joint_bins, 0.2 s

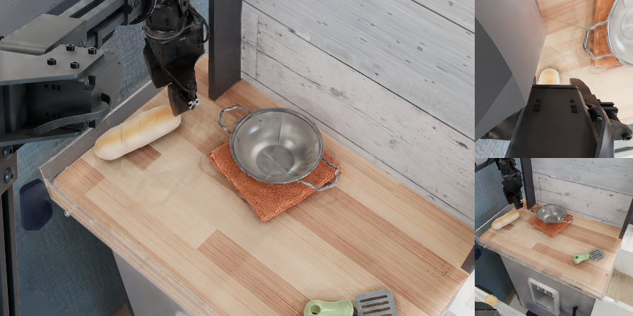R joints 31 27 -2 1 61 47, 336 202 62, 0 0 -100, -29 -96 0, 40. Camera 30 -173 624, 42 39 -82, 68 -74 0

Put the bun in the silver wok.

128 132 130 128 123 128 181
